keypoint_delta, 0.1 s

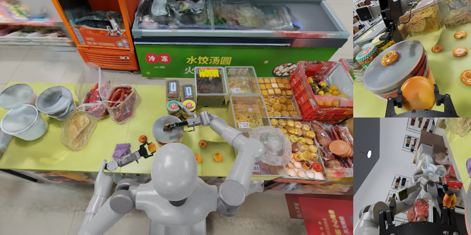R -72 985 528, -96 -7 -29, -15 95 28, 70. L -168 1099 448, 82 22 53, 42 39 -82, 52. Camera 1284, -1 85 52, 100 1 0

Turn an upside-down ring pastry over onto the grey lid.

R499502498502495502499496498 L502499500483480533517512467
